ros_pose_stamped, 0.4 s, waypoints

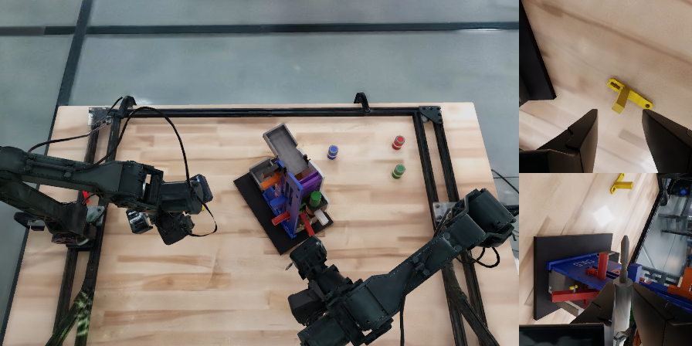R -102 -64 206, 66 47 -59, 42 41 81, 11. L 35 197 131, 24 -22 -95, -33 90 -29, 30. Camera -310 11 1041, 43 1 -90, 0 -100 -1
right_pose: {position: {x: -0.1020, y: -0.0645, z: 0.2058}, orientation: {x: 0.373, y: 0.809, z: 0.393, w: 0.228}}
right_gripper: {position: 0.0113}
left_pose: {position: {x: 0.0349, y: 0.1965, z: 0.1314}, orientation: {x: -0.182, y: 0.969, z: -0.133, w: 0.099}}
left_gripper: {position: 0.0300}

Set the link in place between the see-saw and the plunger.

right_gripper: {position: 0.0000}
left_pose: {position: {x: 0.0633, y: 0.1952, z: 0.1000}, orientation: {x: 0.026, y: 0.984, z: -0.034, w: 0.173}}
left_gripper: {position: 0.0303}
